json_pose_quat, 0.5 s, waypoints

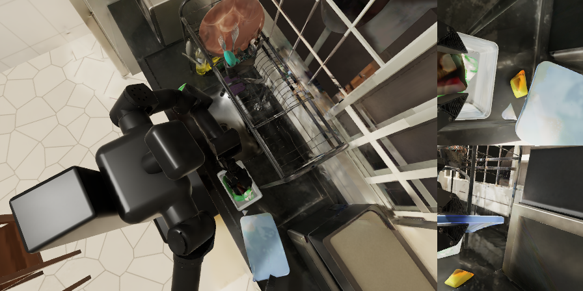R 156 -577 251, 78 59 -22, -5 -29 -96, 11. L 259 -202 139, 10 -61 -78, -99 -17 0, 56. Camera 118 -183 1310, 12 21 -97, 87 -49 0
{"right": {"position": [0.156, -0.577, 0.251], "rotation": [0.529, -0.730, 0.277, -0.332], "gripper": 0.011}, "left": {"position": [0.259, -0.202, 0.139], "rotation": [0.212, 0.722, -0.609, 0.250], "gripper": 0.056}}

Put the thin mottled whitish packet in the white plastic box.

{"right": {"position": [0.156, -0.577, 0.252], "rotation": [0.528, -0.730, 0.278, -0.333], "gripper": 0.000}, "left": {"position": [0.263, -0.220, 0.137], "rotation": [0.213, 0.722, -0.608, 0.251], "gripper": 0.017}}
